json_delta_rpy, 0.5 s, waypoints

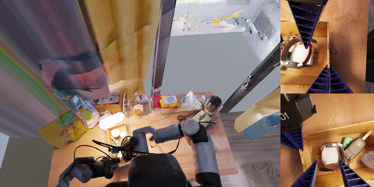R 278 126 98, -1 48 -88, 100 1 0, 47. L 209 156 65, 14 -63 -76, -98 -22 0, 3. Camera 52 11 1235, 49 -2 -87, -8 -100 -2

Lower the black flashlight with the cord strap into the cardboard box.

{"right": {"position": {"x": 28.2, "y": -51.8, "z": 4.8}, "rotation": {"roll": 0.4, "pitch": -0.4, "yaw": -32.6}}, "left": {"position": {"x": -0.2, "y": -0.2, "z": 0.1}, "grip": 0.00}}
